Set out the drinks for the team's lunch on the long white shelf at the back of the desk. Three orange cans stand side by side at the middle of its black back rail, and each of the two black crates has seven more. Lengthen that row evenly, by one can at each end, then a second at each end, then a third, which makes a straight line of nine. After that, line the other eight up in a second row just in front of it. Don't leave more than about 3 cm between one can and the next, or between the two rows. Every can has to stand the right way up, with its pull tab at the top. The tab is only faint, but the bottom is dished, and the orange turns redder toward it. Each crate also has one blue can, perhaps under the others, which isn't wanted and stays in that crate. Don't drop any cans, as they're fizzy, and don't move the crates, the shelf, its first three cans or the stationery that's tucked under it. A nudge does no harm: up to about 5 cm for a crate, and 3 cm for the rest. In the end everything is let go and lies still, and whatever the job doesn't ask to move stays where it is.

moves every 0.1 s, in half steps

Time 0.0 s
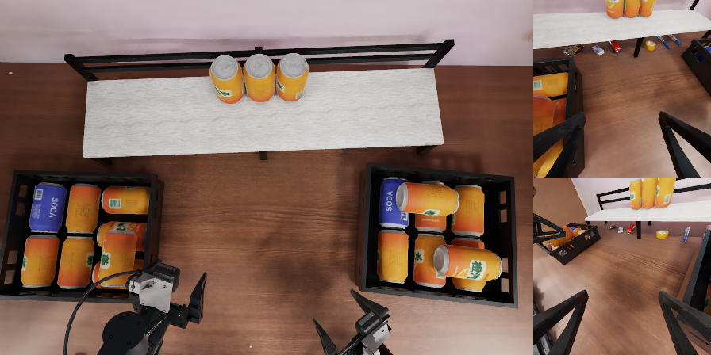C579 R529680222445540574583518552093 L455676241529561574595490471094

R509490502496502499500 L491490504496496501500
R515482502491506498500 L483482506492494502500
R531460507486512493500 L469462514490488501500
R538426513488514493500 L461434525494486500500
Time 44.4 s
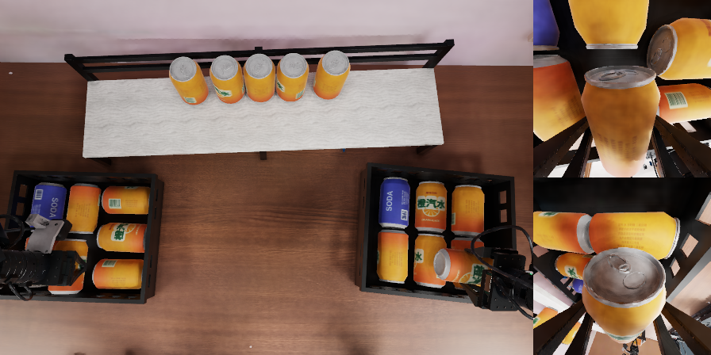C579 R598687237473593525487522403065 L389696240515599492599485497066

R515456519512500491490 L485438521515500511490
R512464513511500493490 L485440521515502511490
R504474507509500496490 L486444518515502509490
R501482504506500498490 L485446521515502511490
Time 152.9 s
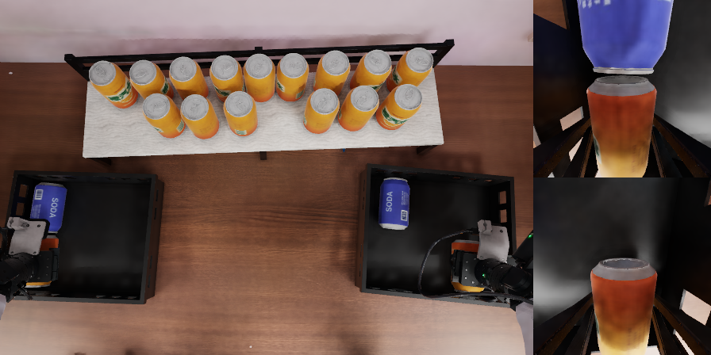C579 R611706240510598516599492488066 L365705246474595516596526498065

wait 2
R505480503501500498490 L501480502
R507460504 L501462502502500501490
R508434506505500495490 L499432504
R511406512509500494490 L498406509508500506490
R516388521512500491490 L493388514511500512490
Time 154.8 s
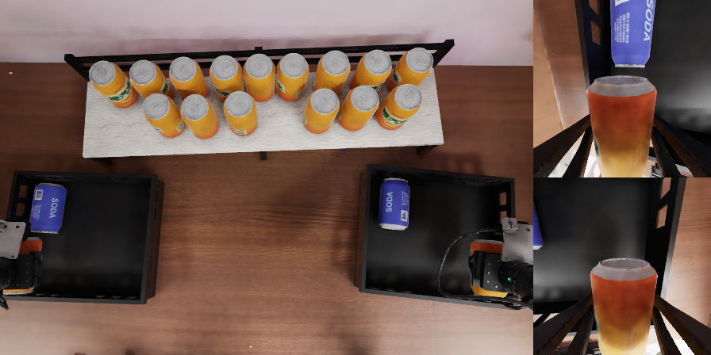C579 R612689240512598516599490488066 L367688244475595517597526498065

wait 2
L502504499
R498502501
R498502501
hold
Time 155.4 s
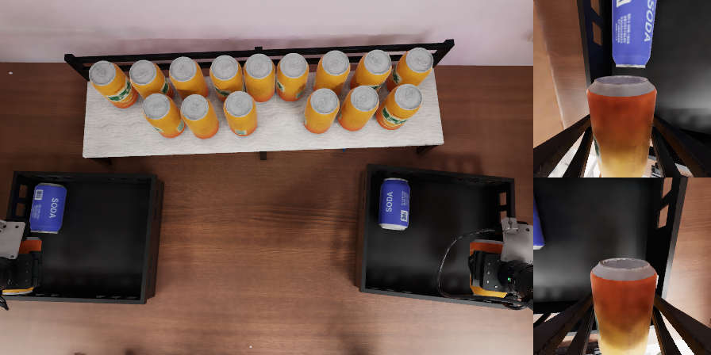C579 R612689240512598516599490488066 L367688244474595517596527499065

hold
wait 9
R489490505500502500490 L516498504
R479478507501506498490 L531492508499496498490
R461468500502516499490 L556486510499488496490
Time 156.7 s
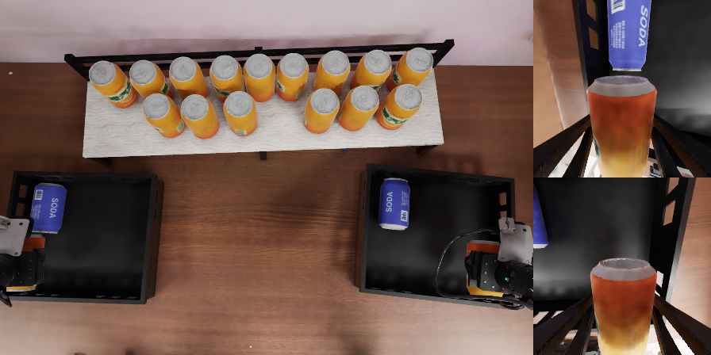C579 R609689239509599514599492487066 L370687246475595517597526498065

R447458495501522498490 L574480508500478494490
R458460490503524495490 L559482503501478496490
R458470480501528496490 L561486497501472496490
R452484467499532496490 L567490489498468494490
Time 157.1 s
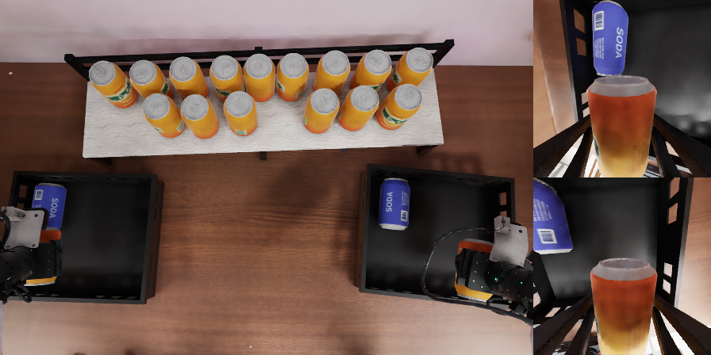C579 R601682239510598516597493477066 L381684248476596515597524505065

R437490456496534499490 L582490489500466492490
R453500461494526500490 L555492490501472496490
R456506458496530499490 L552492486501470496490
R452512450495532497490 L561496480499468496490
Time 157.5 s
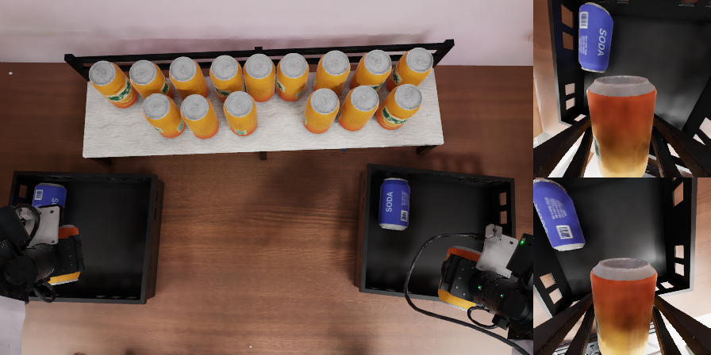C579 R592679235511598515594495465066 L393682248477596514596521516065

R437510442496534499490 L579494479498466494490
R457508455495528497490 L556496484499472496490
R459512455495530497490 L551496483499470496490
R455518446495534497490 L559498479499468496490
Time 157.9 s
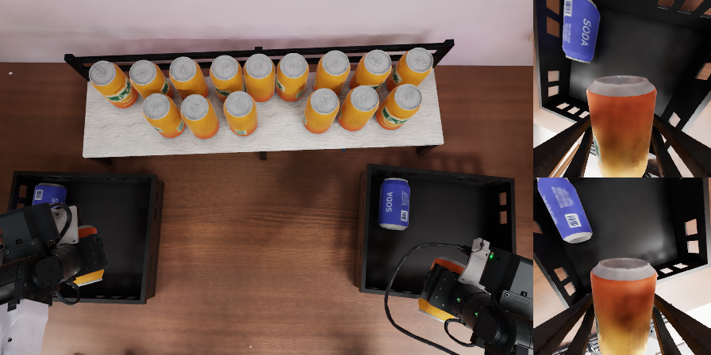C579 R583679229512598514589496454066 L404680247479597511595518527065

R442518435495536497490 L577496478499466496490
R462516450495530497490 L551498483501470498490
R466518455497532495490 L549500483499468498490
R460522448495534495490 L557504479499466498490
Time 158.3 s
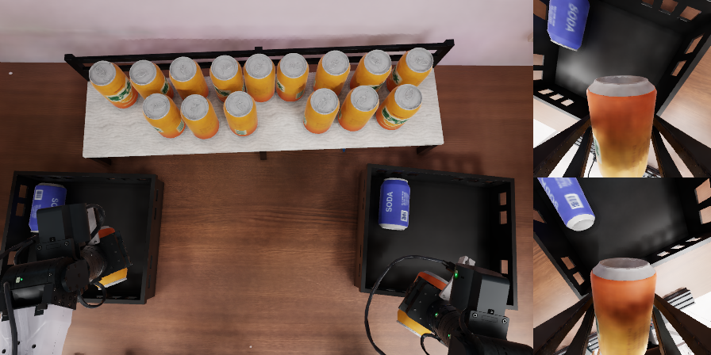C579 R573679223512598513583498444066 L416679246480597511592515537065

R447524437495538495490 L575502479499466496490
R470520454497532495490 L549502483501470498490
R473524459498536492490 L547506484499468498490
R468530457496536493490 L556508485499466498490
